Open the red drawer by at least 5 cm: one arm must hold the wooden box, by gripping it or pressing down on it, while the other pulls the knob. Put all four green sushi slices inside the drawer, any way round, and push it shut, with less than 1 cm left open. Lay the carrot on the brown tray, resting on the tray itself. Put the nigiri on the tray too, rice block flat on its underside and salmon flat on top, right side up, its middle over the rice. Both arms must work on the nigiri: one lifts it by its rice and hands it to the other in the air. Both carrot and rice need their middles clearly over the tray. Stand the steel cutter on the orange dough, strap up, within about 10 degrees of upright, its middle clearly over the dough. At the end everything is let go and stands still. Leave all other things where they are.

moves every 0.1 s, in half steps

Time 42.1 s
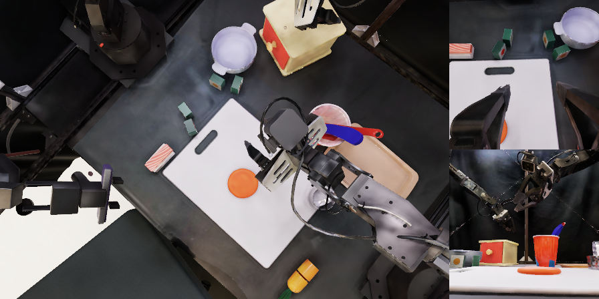C583 R511634275442562553565497576053 L558632341581558498519476595053

R505512527496508501500 L498508510497502503500
R511522555491518502500 L496518520491506505500
R512524572483538507500 L494522532485504508500
R508516573479552513500 L492526539481502509500
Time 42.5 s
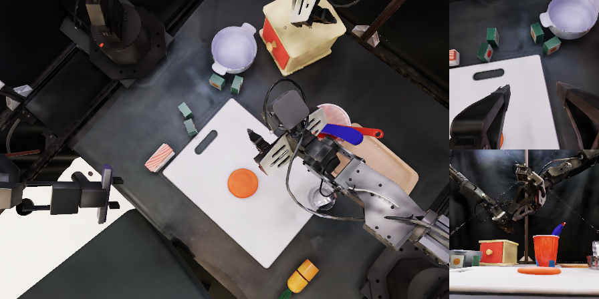C583 R513639282447565554574503568053 L557634342580560494526476594053

R507512568478562514500 L492534539465510518500
R507512568481566514500 L491544535450518525500
R507510568486572518500 L498540528461512516500
R506510567487574519500 L504534520477504504500
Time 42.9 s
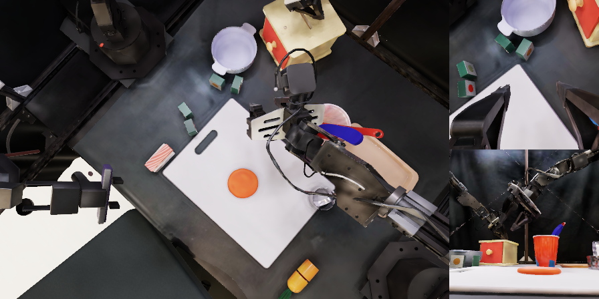C583 R516644293466570563594521527053 L554644349570567475535499594053

R503506564493574522500 L508516503490500498500
R500504561497576524500 L507502499
R499504559504576526500 L503498500
R500504561510576526500 L501496502
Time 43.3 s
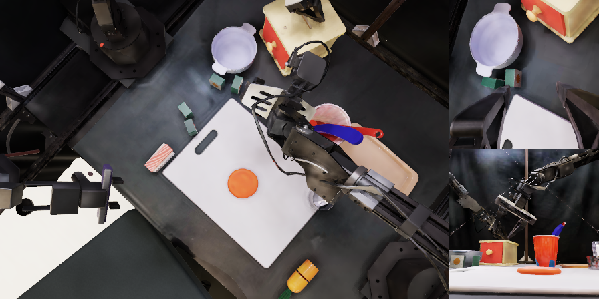C583 R518649305492570571588538472053 L555646349570566472536502593053

R500502561515574529500 L501496502
R502504562519574531500
R504506565525570531500
R506506567529568530500
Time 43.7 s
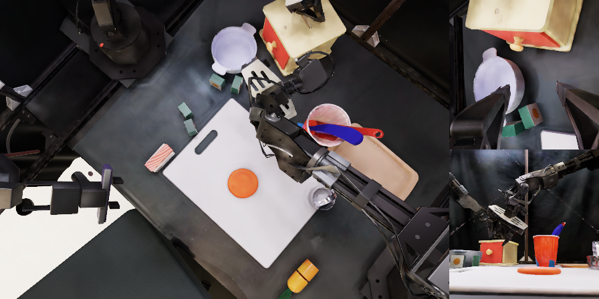C583 R520654316514564576557557441053 L555646349570566472535502593053

R505508570529558527500
R508512573528548523500
R508510570520528514500
R517508568511512506500
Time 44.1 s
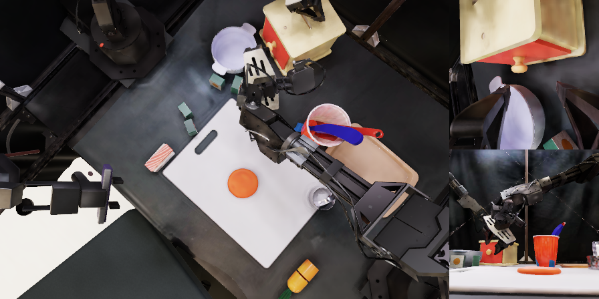C583 R521661327527558577534569437053 L555646349570566472535502594053

R514492546508504503500
R505480524507502502500
R495472510506500500500
R490472504 L501496502
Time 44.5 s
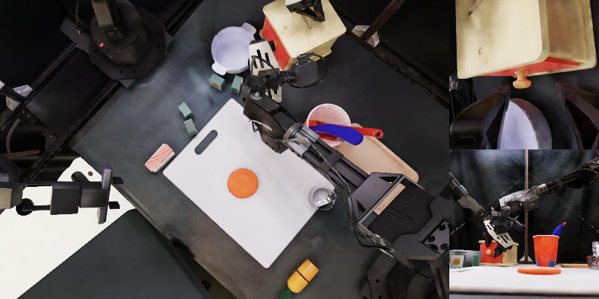C583 R524663331528557577533570436053 L555646349570566472535502594053

R493472504
R493474504
R493474504
R493480501
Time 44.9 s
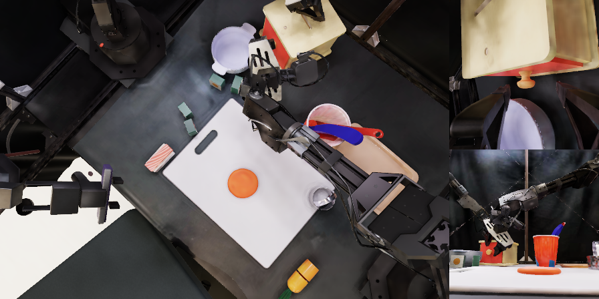C583 R523662331528556578533571437053 L555646350570566472535502594053

R494484500
R496488498
R497488500
R498488501
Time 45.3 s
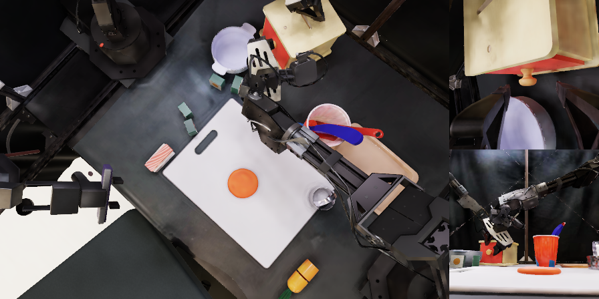C583 R523661331528556578533571438053 L555646350570566472535502594053

R501490502
R500494500
hold
hold
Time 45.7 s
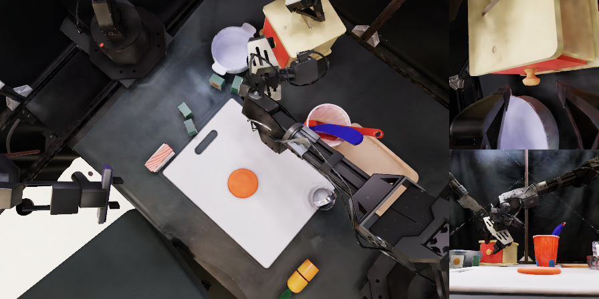C583 R523660331527555579533571438053 L555646350570566472535502594053

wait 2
R499512511
R501520523500498500500
R501532531
R506546532
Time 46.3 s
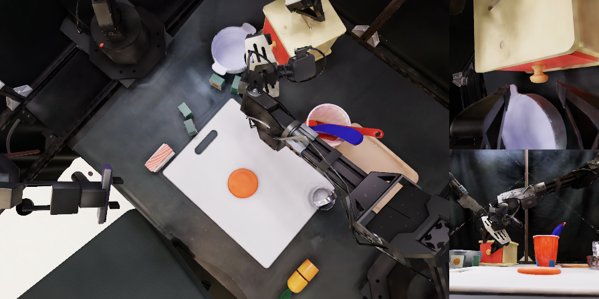C583 R521660334525555580533573440053 L555646350570566472535502594053

R513540523
R512532514
R508526506
R505526503
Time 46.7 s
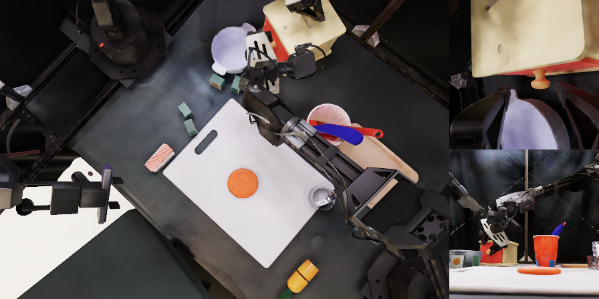C583 R521661336526555580533573440053 L555646350570566472535502594053

R508526503
R507528502
R508520503499500498460
R507510505500500500460
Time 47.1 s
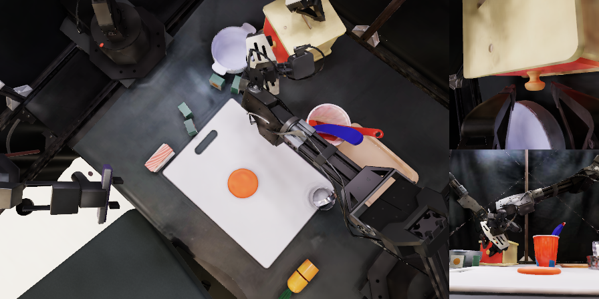C583 R522664336526555579534572439032 L555646350570566472535502594053

R504504502500500500461
R503502500500502500479
R503504500500502500479
R503502500500500500479
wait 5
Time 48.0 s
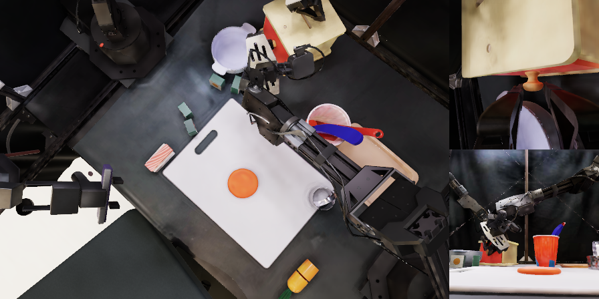C583 R522664336526555579534572439023 L555646350570566472535502594053

hold
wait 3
R507500499
R511500498498498501490
R514502498497496500490
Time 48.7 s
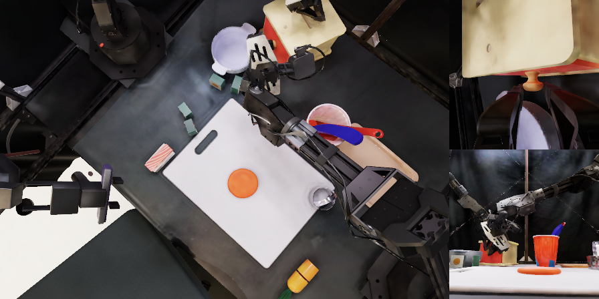C583 R522664336524555580535572440023 L555646350570566472535502594053

R517502498
R520500498498496501490
R523500499500496500490
R524500500
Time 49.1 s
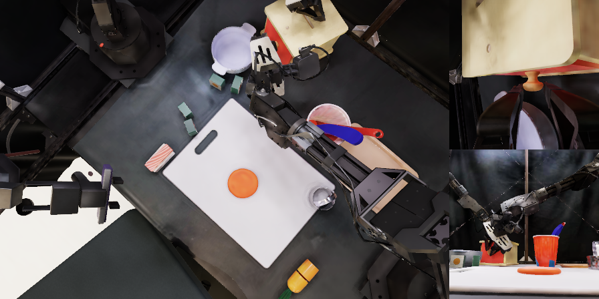C583 R523664335521555581537572441023 L555646350570566472535502594053

R523500501499498498490
R523500501
R518500503
R517502504 L500508500
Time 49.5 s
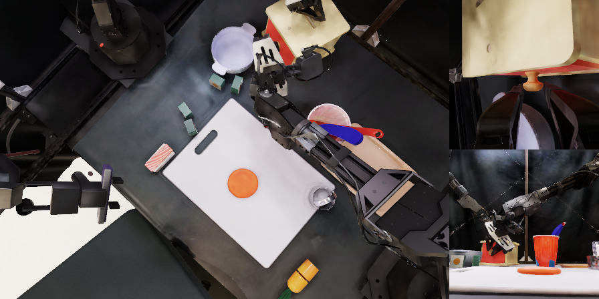C583 R524664335520555581538572442023 L555646350570566472535502594053

R514500504 L500514500
R515498505 L499522498
R515498505 L497524500
R515500505 L494532500
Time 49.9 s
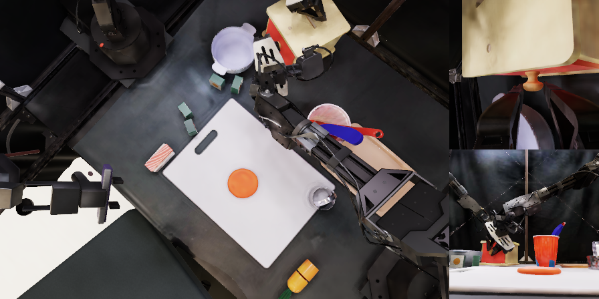C583 R525664335520555581538572442023 L556646349571564472536501593053

R512500505 L494534500
R508500503 L494536500
R507500502 L493532501
R506500500 L492528499
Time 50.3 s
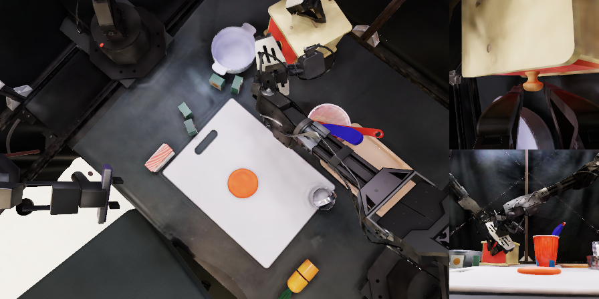C583 R526664335521555581538572441023 L556647349572564472536501593053

L492528499
L492526499
L492526499
L490526501502500506500
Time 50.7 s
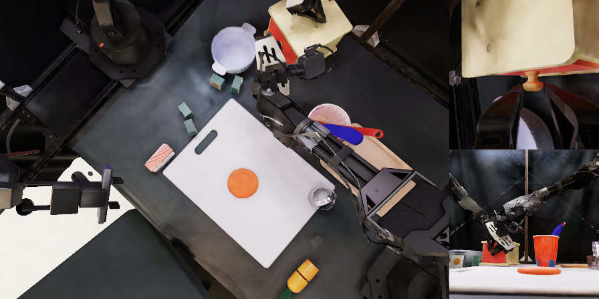C583 R526664335521555581538572441023 L556647350572563472535502594053

L492526499
L492526499
L492524499
R488500495 L492524499
R477500489 L492524499
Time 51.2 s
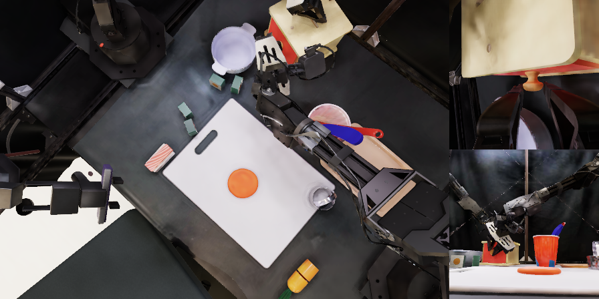C583 R526664335521555581538571441023 L557647350572563472535501594053

R463500479 L490524498500502506500
R449500473 L492524499500502506500
R437500468 L490526501500502506500
R424500463501494504490 L491526502501502507500
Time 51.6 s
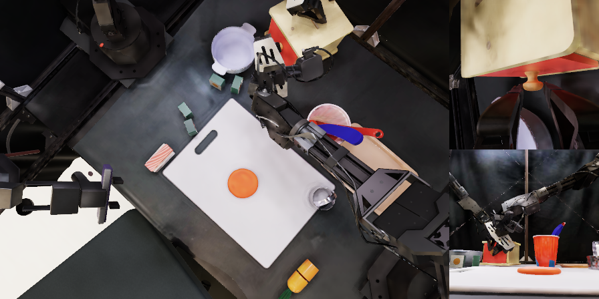C583 R526664334525555579536571439023 L557647349572563472535501594053

R420500461501492504490 L491524502502502506500
R420498461501492504490 L490526504502500506500
R426500464500492503490 L490526504502500506500
R430498469501492504490 L491524502
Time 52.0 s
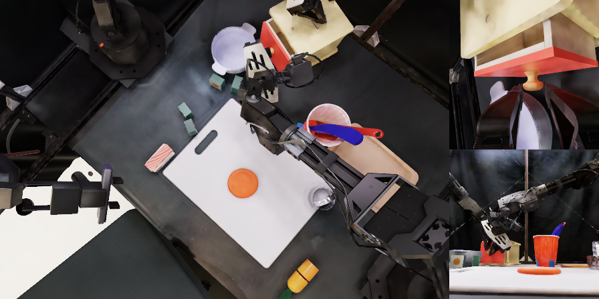C583 R521664331525556579536571439023 L556647349572563472535502594053

R439500473503492503490 L491526502502502506500
R448498477503492503490 L491524502
R452498481503492503490 L491524502
R453500480503492503490 L490528501501502507500
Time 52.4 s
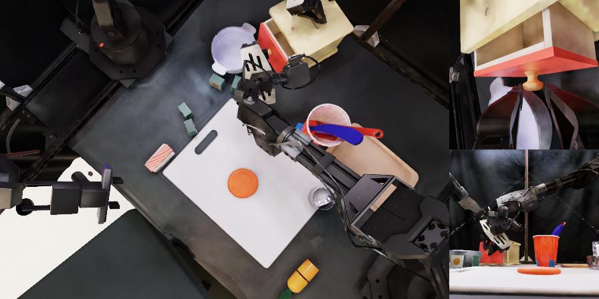C583 R519664330525556579536571439023 L556647349572563472535502594053

R453498480503490503490 L491524502
R453500480501490502490 L489528502502502506500
R457500482501492502490 L490526504
R465498488501492502490 L491528502501500507500
